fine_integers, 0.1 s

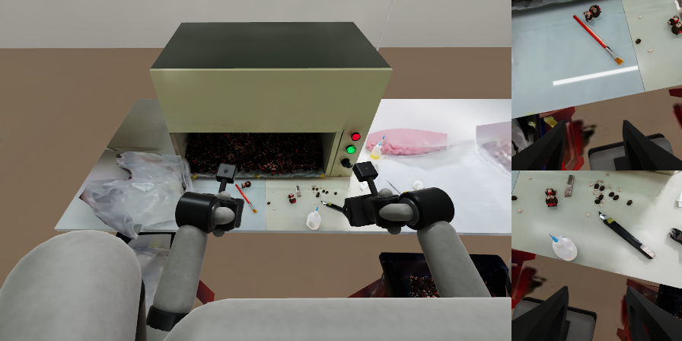R 452 -198 168, 57 13 -82, 21 -98 0, 48. L 457 132 162, 58 -11 -80, -20 -98 -1, 47. Base. Camera 66 57 717, 69 0 -72, 0 -100 -1
45184,-19819,16764,-29130,-3067,-9286,4781,45690,13175,16163,29205,-3035,9655,4694,0,0,0

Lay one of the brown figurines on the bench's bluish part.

45183,-19816,16763,-29117,-3068,-9267,4836,45696,13195,16163,29209,-3041,9660,4703,952,247,-9
